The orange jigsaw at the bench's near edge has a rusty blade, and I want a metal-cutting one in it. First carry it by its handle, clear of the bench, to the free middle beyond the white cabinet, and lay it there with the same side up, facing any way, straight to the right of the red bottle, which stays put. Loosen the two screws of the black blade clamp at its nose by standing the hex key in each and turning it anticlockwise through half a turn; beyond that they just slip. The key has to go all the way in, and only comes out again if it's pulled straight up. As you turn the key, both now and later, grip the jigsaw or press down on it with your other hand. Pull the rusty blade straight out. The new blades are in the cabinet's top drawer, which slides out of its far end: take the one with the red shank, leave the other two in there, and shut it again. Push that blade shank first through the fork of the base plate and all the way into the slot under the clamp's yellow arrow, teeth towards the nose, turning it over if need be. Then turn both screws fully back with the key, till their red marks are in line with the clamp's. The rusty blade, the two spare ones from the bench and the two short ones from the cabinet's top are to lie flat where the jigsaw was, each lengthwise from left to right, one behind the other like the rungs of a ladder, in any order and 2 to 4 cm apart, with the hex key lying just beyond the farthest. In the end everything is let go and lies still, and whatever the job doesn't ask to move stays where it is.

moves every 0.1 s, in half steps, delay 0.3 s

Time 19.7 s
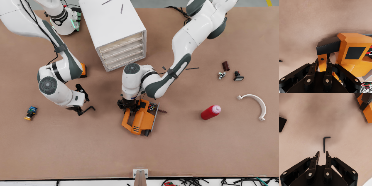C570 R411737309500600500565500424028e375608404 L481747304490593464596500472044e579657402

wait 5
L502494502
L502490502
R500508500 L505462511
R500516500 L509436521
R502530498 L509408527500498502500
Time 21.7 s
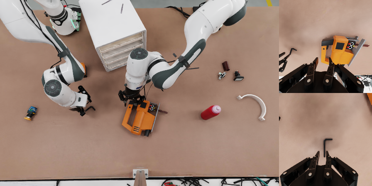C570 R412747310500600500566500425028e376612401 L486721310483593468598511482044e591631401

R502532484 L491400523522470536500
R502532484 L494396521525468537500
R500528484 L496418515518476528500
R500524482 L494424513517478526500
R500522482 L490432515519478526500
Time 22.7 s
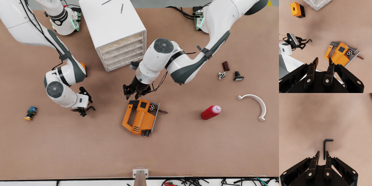C570 R412750310500600500566500425028e376615399 L489698314464591479591539514044e604618402

R505508493 L487450506512486519500
R504502500 L484456504508488515500
R502502504 L484454502508490515500
R501502506 L486454502510488515500
R499502506 L486454502510488515500
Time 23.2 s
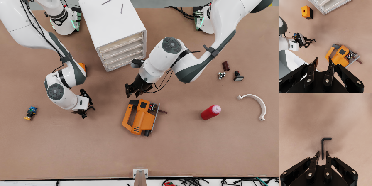C570 R412752307500600499566500425028e376617398 L490694315459589482587545522044e608616402

R499502506 L486458500508490513500
R499502506 L486462500505494511500
R499502506 L484464498503494510500
R499502506 L482466498503496510500
R499502506 L482466498503496510500
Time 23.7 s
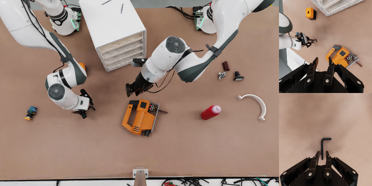C570 R412752307500600499565500424028e377617398 L490692316457589483584546527044e609615403

R499502506 L482466498503496510500
R499502506 L485470496501496508500
R499502506 L491478493
R499502506 L495488495
R499502506 L497496494
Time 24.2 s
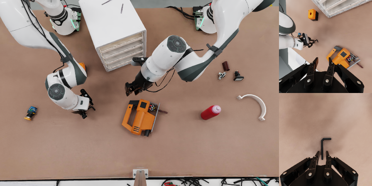C570 R412752307500600499565500424028e377617398 L488690317454587484583549528044e609614403

R499502506 L498500496
R499502506 L498502496
R499502506 L496502497
R499502506 L496502497
R499502506 L496502497
R499502506 L496504498
R499502506 L496504498
R499502506 L496504498
R499502506 L496504498
R499502506 L496504498
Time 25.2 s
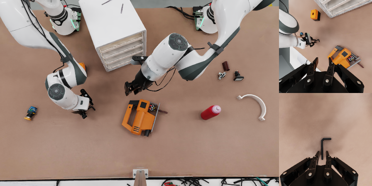C570 R412752307500600499565500424028e377617398 L488688316453587483582550529044e610614404

R499502506 L496502500
R499502506
R499502506
R499502506
R499502506
R499502506
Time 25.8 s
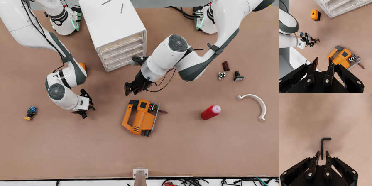C570 R412752307500600499565500424028e377617398 L488688316453587483581550530044e609614403

R499502506
R499502506502498500472
R499502506502498500472
R498502504502498500474
R498504504502498500491
R498504504502498500493
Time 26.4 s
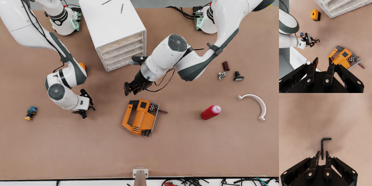C570 R412752307500600499565500424010e377617398 L488688316453587483581550529044e609614403

R498504504502498500493
R498504504502498500493
R498504504
R498504504
R498504504
R498504504
R498504504
R498504504
R498504504
R498504504
R498500504
R498496504
R498478504
R498462504
R498432504
R498404504
R500394498
R500392496
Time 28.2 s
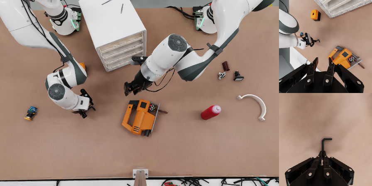C570 R412752308499600501566501424008e377616399 L488688316453587483582550529044e609614403

R498414496
R498438500
R498454500
R500462500
R502462498
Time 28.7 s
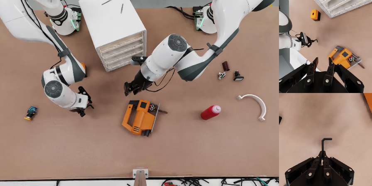C570 R412742308498600501566502425008e376612401 L488688316453587483582550529044e609614403

R503460496497500494493
R502462496
R502470500
R500484504
R501496506
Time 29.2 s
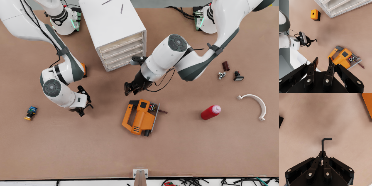C570 R412739308499600500565501424008e376610402 L488688316453587483582550529044e609614403

R502504504
R502508500
R502506496
R503504494
R503504494
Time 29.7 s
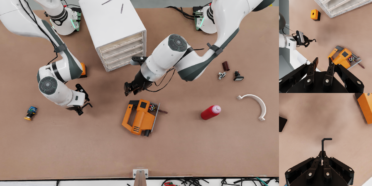C570 R412737309500600500566500425008e375608404 L488688316453587483582550529044e609614403

R503504494
R503504494
R503504494
R503504494
R519494492501502492493
R535486490502506484493
R571464487506512465493
R599446484508518451493
R621436485515520440493
R629432486519522437493
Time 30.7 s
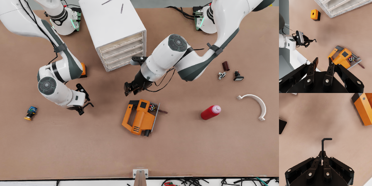C570 R417735309507600502564497423008e374608404 L488688316453587483582550529044e609614403

R636440493526522436493
R642448495532520436493
R647458500540518435493
R647466502547516436493
R646472504549512438493
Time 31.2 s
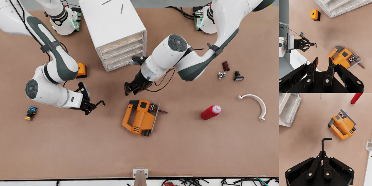C570 R442721309547588509547484413008e368611401 L488688316453587483582550529044e609614403

R644474505551510441493
R621470503543508454493
R599464504536508465493
R564464500526506481493
R540466501517504492493
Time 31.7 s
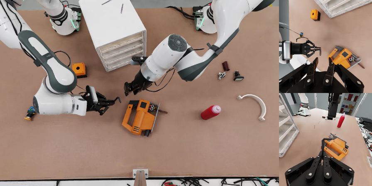C570 R468714313576559525537493407008e366622394 L488688316453587483582550529044e609614403

R520478502512504499493
R512488503510502501493
R507498505508502503493
R505502505508502503493
R505502505508502503493
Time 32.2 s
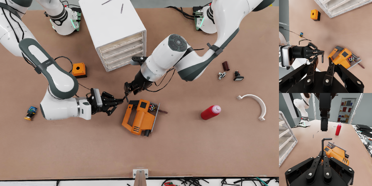C570 R476708312582550528534496406008e366628390 L488688316453587483582550529044e609614403

R505502505508502503493
R505504505508502503493
R504504502
R504504500
R502504498
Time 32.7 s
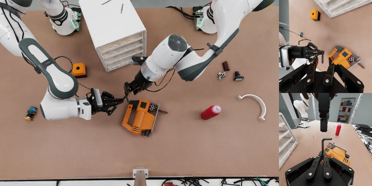C570 R476708313582550529534499406008e366628390 L488688316453587483582550529044e609614403

R500506498
R498506498
R498506498
R498504498
hold
